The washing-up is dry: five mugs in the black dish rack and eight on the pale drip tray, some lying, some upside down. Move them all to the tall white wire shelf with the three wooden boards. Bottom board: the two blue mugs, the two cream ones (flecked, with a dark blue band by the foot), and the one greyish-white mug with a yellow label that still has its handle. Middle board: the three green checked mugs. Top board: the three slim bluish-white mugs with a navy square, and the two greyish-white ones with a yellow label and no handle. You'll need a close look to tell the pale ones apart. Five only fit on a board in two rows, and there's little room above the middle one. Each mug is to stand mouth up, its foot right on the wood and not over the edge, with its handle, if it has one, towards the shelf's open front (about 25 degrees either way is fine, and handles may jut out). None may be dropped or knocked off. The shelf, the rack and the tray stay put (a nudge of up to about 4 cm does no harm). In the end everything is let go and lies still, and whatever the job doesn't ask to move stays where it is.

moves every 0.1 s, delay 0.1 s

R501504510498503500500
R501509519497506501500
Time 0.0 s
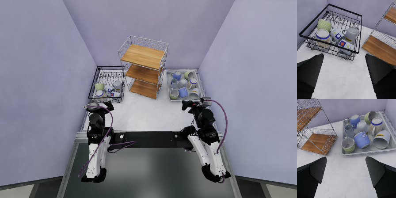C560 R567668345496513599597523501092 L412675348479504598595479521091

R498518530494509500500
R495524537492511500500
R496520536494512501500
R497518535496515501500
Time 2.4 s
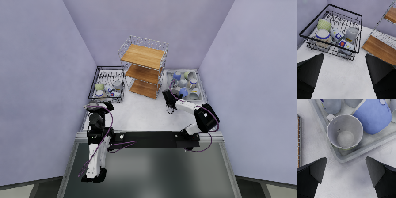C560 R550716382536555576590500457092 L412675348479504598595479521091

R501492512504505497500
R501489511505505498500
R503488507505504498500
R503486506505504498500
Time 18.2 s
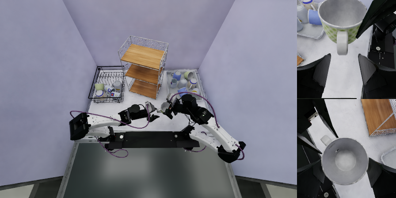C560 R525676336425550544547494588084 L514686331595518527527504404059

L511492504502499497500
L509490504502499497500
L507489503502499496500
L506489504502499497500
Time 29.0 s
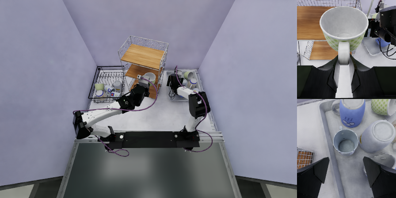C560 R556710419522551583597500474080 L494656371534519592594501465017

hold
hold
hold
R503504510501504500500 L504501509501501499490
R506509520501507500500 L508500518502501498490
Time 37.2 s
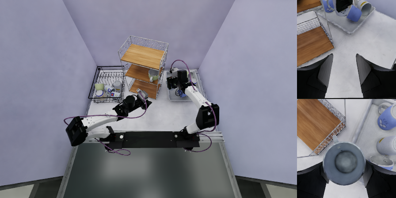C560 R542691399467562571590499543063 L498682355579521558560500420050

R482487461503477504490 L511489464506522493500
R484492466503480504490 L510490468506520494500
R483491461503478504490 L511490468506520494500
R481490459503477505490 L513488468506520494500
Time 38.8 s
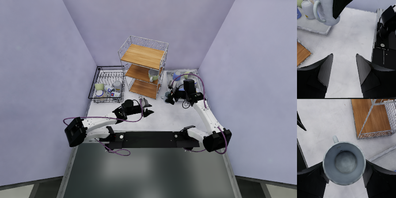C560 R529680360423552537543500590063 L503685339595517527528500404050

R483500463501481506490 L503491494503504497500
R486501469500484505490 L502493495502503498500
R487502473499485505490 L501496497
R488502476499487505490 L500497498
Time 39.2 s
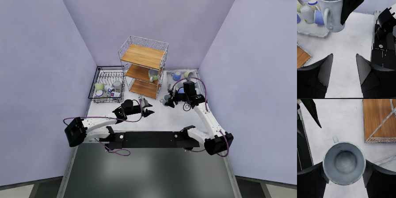C560 R526679352418549528532498595063 L504683338596515525525502403050

R489502477499487505490 L500497499
R489502478499488505490 L500498500
R490502479499489505490
R490502479499489505490
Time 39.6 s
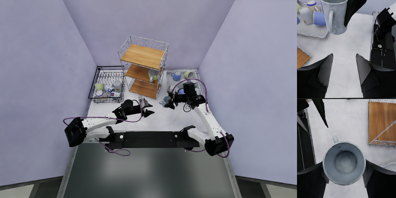C560 R525678349416548523526498597063 L505683337596514524524502403050

R490502479499489505490
R490502480499490505490
R491502483498491504490
R492503486497492504490
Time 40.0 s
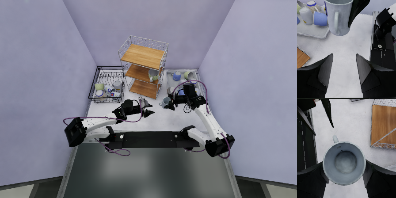C560 R524678346414547520521497598063 L505683337596514524524502403050

R493503489497493504490
R493503490498494504490
R493503491498494504490
R493503492498495503490
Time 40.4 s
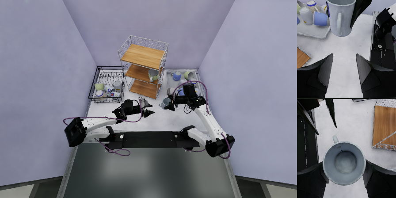C560 R524678345413546518519498598063 L505683337596514524524502403050

R495500495499496503490
R496499498
hold
hold
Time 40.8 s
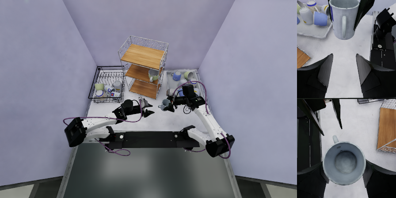C560 R522679342411544513514500599063 L505683337596514524524502403050

hold
hold
hold
hold
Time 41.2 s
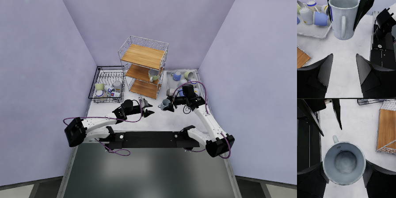C560 R522678343411544513514499599063 L505683337596514524524502403050

hold
L508497504502499502500
L515494508503498504500
L516493508503498504500
L518497509502498503500
L515503509501498503500
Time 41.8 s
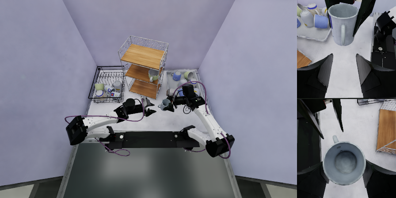C560 R522678343411544513514499599063 L508680338596514524524504403050

L516506508501498503500
L516502507502499502500
L514498506
L510496506
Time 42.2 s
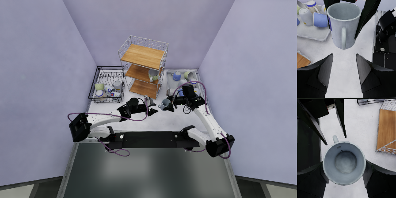C560 R522678343411544513514499599063 L512682339595518525524504403050

L510497506
L511498505
L513499505502500500500
L512498504
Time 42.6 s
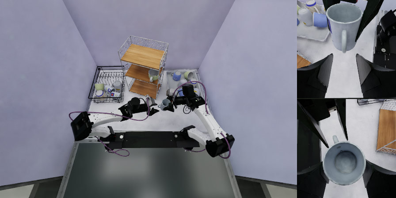C560 R522678343411544513514499599063 L514683340595519525524504403050

L510496504
L507495504
L505495503
L505495503
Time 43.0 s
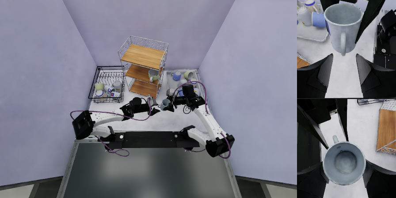C560 R522678343411544513514499599063 L515683340595519524524504403050

L505495503
L505495503
L504495503
L503497502
L501498501
hold
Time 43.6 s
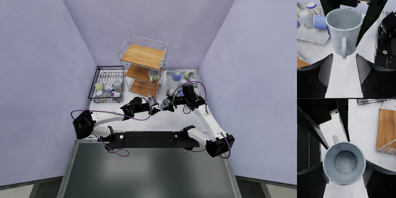C560 R522678343411544513514499599063 L516682341595518525524506403050

hold
hold
L500501500499500500460
L500500500499500500460
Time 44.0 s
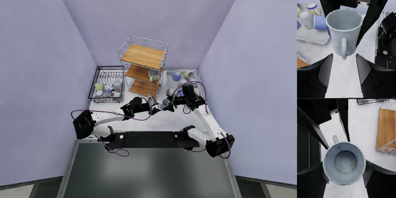C560 R522678343411544513515499599063 L517682341595517525524506403045

L500500500499500500461
L500500500499500500489
L500500500499500500493
L500500500499500500493
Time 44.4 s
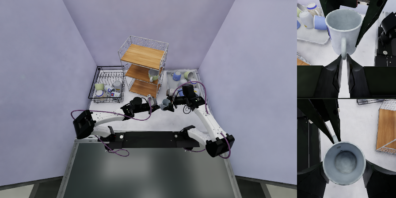C560 R522678343411544514514499599063 L517682341595517525524506403008

L500500500500500500493
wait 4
R500500499499501500517
R500500499499501500517
R500500499499501500516
L500497500
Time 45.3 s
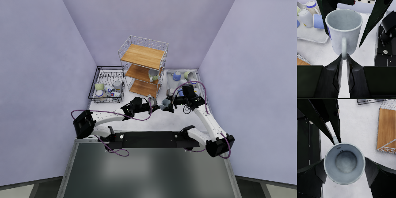C560 R522678343411544514515500599078 L516683341595519525524506403008

L500493500
L501492500501500497493
L501493500
R505501497501499499500 L494489501500498498493
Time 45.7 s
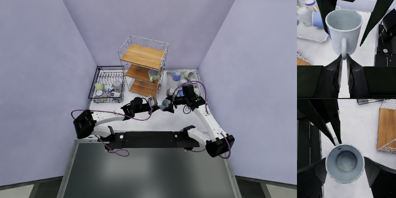C560 R522678343411544514515500599079 L516684341595520525524505403008

R510503493500498499500 L487485502500496499493
R517500491 L478477504499493500493
R522496489498497500500 L470472504499490500493
R522490488498496501500 L467466510498487500493
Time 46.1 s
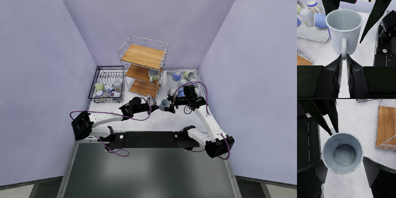C560 R526679343412545515517500599079 L514681341594519527526506404008

R519484489499496502500 L467465514498484500493
R514484489499495502500 L472471515497485501493
R514490490496500501513 L474472515497485502493
R515493492494506499513 L475473516496484503493
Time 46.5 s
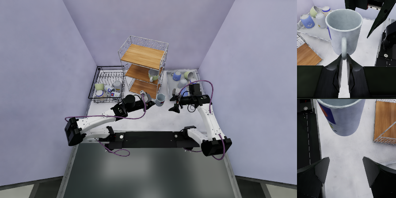C560 R533677342413547517519500598080 L506668343591516538537506407008

R516494495493509499510 L477473516497484503493
R517494498493512497500 L477468516497483502493
R520494502493514496500 L476466516498483501493
R520496503492514495500 L477468515497484502493
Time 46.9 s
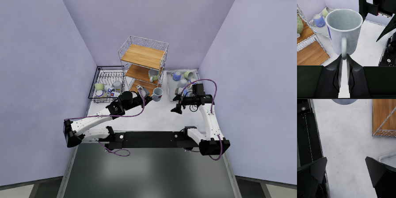C560 R537677342416549522527504596091 L501658347585517549549506413008

R521498506491516495500 L477466514498483501493
R522499508490517495500 L476465515498482501493
R521500509490516495500 L478470514498483502493
R523500513490517495500 L479470515497483502493
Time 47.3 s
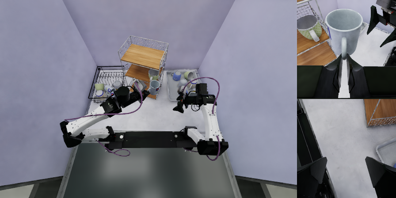C560 R543677345422554531542507591091 L496644351578514561561506421008

R523500516489518495500 L481473516497483503493
R522500516490517496500 L483479516496484503493
R523499519490518496500 L482478518497484503493
R524498523491518496500 L482477520497485502493
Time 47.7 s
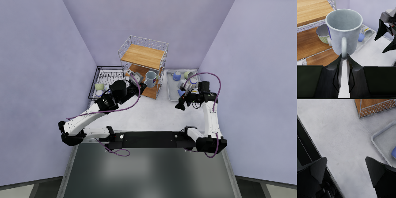C560 R550678350431562538558514581091 L491630356568512573573505431008

R523497524492517496500 L483478520498486502493
R524498529493518496500 L483478525498486501493
R525498531493519495500 L482480529499486500493
R524497530494518496500 L484483529498487500493
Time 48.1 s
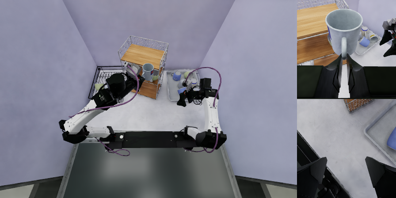C560 R556679356440567543570519569091 L488619361559510580580505440008

R525497533494518496500 L487485534499488500493
R526498534494519496500 L489487537498489500493
R524498532494518496500 L491490536498491500493
R525499533494519496500 L494494539498492500493
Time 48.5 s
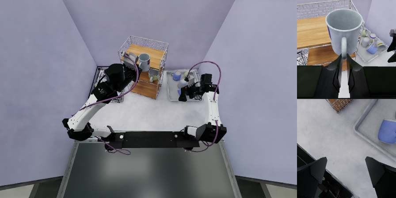C560 R561679364448572546579521557091 L484612371551508586586504449008

R525500534494520496500 L497498540498494500493
R525499532495519496500 L498500538498495500493
R525500534495520496500 L500503541498496500493
R526500534494520496500 L501505542497497500493
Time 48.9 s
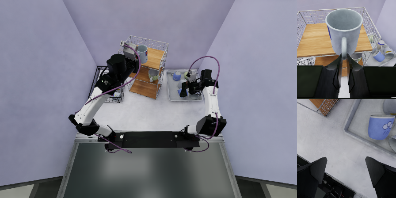C560 R566681373458577548588522542091 L482610384543507590590504457008

R525500532495519496500 L501504538498498499493
R527502536495521495500 L501506540497497499493
R530504537494523495500 L501509541497497499493
R525501531496519495500 L502505531
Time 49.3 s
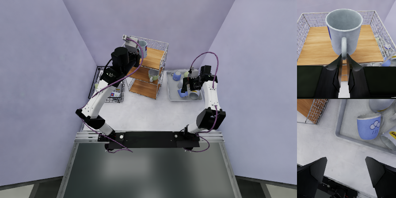C560 R571682381468582548594522525091 L482611396538509592592503461008

R527503533495521495500 L501508529
R528505534495523495500 L501509526497499499493
R524502528496519496500 L501503519
R526507530495520496500 L501504518498499499493
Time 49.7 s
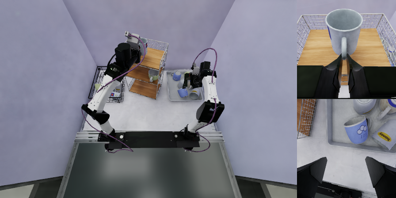C560 R577684391480585548598520506091 L483612406536510593593502463008

R527509531494522495500 L501508516
R523504526496518496500 L500507512
R525509527495521495500 L499507509
R527512526494523495500 L498507504
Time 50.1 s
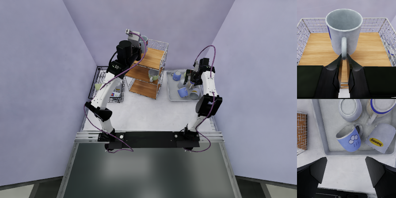C560 R583688401491588546598517487091 L483613410536510593593502464008

R524507522496519495500 L499505502
R526512524495521495500 L499504501
R528516522493523495500 L499504501
R531517529494526494500 L498504501
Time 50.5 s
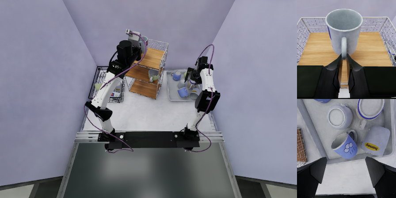C560 R588692409501590543594514469091 L483613410536510593593502464008

R532521529493527494500 L498503502
R526519516493522495500 L499502501
R523516510494520495500
R521512507495519494500
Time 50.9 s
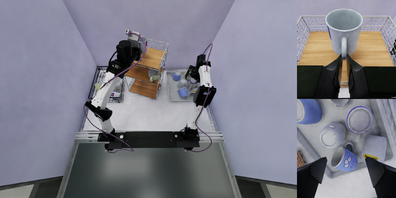C560 R594699418512592537586509450091 L482614411536511593593501464008

R521510509496518494500
R518509506496514495500
R516511502495512495500
R515510499495510496500
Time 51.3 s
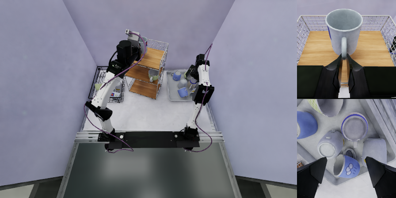C560 R597701422518592535580507440091 L483614411536512593593501464008

R515507501497509495500
R514508501497509495500
R513507499497507496500
R513507500497507496500
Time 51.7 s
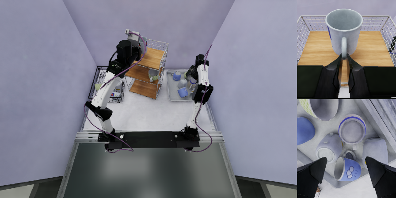C560 R598703423521592532576505435091 L483614411536511593593501464008

R512507501497506496500
R513507501497506496500
R512506499497505496500
R511505496496504496500
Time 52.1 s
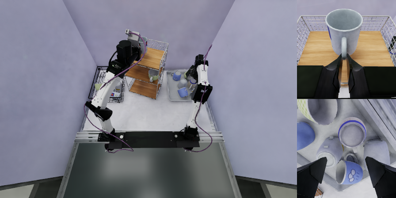C560 R599705425523592531573505432091 L483614411536511593593501464008

R510502495497503496500
R510501496497503496500
R509502496497503496500
R509501496497503496500
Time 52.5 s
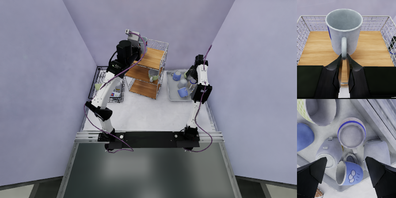C560 R599705425524592531573504431091 L483614411536511593593501464008

R508502496497502497500
R506502496498501498500
R504501497
hold
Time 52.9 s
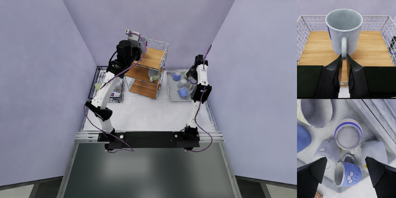C560 R601706424527592528572501430091 L483614411536511593593501464008

hold
hold
hold
R503509504501500500500 L505500508501499499493
R508516508 L510499516502500498493
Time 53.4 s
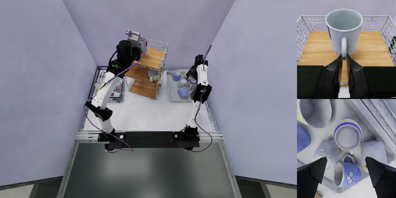C560 R601706424527592528571500430091 L483614411536511593593501464008

R513525512502501500500 L512508522502500498493
R516527515504502500500 L511517522
R512527513 L507516514
R509529512 L504515508
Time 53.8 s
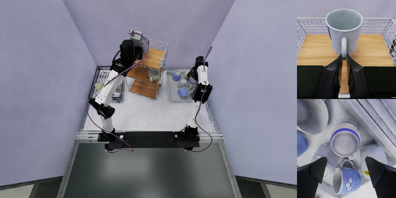C560 R604711425528592528570500428091 L486617416536511593593501464008

R506526513 L501511504
R505522513502498500500 L499509501
R503522511 L497504497
R503520510 L495496493502500498493
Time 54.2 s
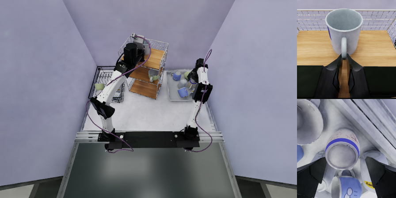C560 R607718427529592528569501427091 L488624420536511593593501464008

R502518508 L494497491
R502516508500498501500 L494498491
R501516507 L494500491
R502517506 L494501491
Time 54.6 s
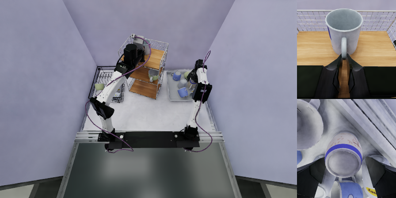C560 R608722428529592527569500428091 L488624420536510593593501464008

R502514507 L494502491
R501508507 L494502491
R500506506 L494502492
R499507505 L494502492
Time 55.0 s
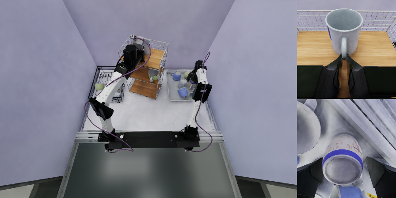C560 R608723428529592527569500428091 L488624419536509593593501464008

R499506504 L494502492
R499506504 L494502492
R499506504 L495502493
R499506503500499501460 L496502495
